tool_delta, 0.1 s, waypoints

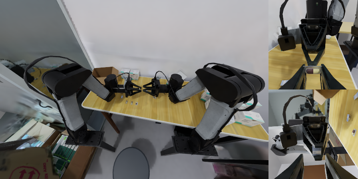R 56 408 361, -100 2 8, 1 100 -5, 35. L 19 416 361, 100 3 -4, -4 -5 -100, 25. Camera 553, -3 76 65, 100 4 0

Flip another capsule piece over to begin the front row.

R507505476488521503501 L498511470516489499495
